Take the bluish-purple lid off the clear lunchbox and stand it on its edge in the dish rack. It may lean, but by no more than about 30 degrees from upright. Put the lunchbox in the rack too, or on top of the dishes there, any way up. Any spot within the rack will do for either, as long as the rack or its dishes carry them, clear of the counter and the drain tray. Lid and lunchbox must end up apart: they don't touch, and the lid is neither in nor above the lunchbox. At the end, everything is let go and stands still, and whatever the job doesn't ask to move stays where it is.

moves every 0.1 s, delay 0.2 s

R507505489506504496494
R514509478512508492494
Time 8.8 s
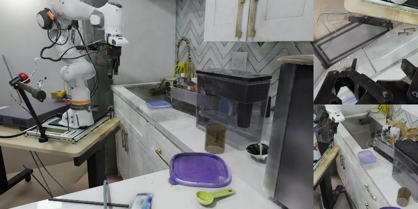C516 R442551532490599513512488599088e354472594

R521513467517512488490
R526514458519513486495
R529515454519514486490
R531514453519514487494
R533514453519513487490
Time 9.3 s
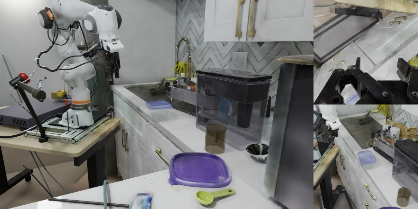C516 R446555526504595529521470593076e360471590

R533514453518513487495
R532514453518512488491
R530514454518512489494
R530513453518511489490
R529514452518511488494
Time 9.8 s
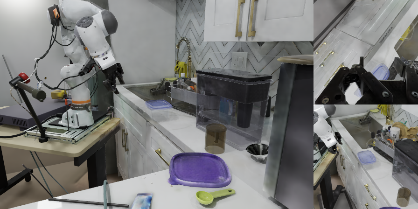C516 R455561512529582549530443577062e379470578

R527516450518511488490
R526518450518511488494
R525518450518511488491
R525518451518511488495
R526517452519511487489
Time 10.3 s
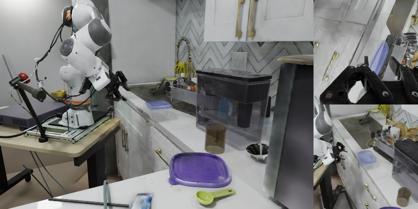C516 R465565498551561560530422554048e403478563

R526516453519511487494
R527516458519511487490
R526515465518510488495
R522510474515507491500
R520507486512505493500
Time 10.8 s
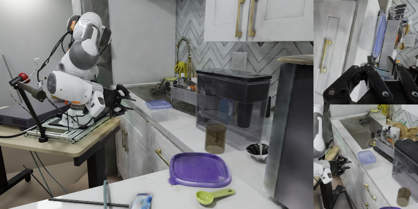C516 R473572483571536561522407530034e414492546

R518503495510504495500
R517500500508504496500
R515498502508504496500
R512498502507504496500
R510499503507504496500
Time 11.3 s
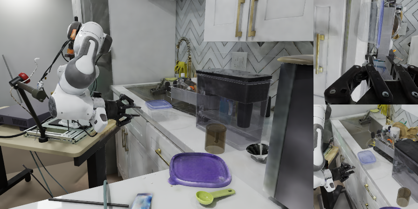C516 R480577479577523559516403517031e416500539

R509500503507504496500
R509500503506504496500
R508499502506504497500
R505498501505503498500
R503497499504503498500
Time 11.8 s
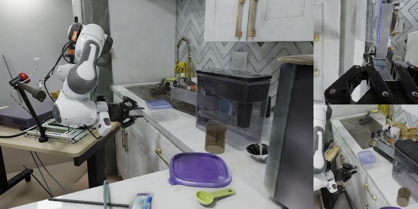C516 R483579481579517558513402512031e417502538

R502496498503502499500
R502495498503502499500
R502495498503502499500
R501496499
R501496499
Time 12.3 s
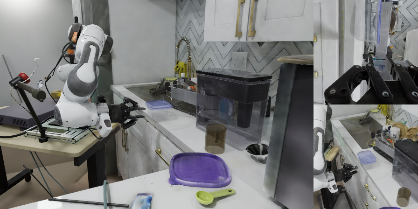C516 R484579481580515558512401509031e417502538

R500497500
R500498501
R500498501
R500498501
R500498501
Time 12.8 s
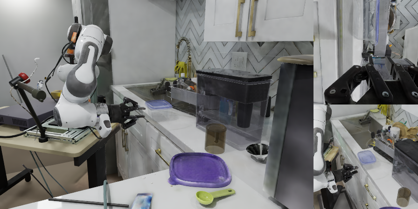C516 R484578481581514557512401507031e416502538

R500498501
R500498501
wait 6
R505502509
R509503517
R513505524499499500500
R515506526
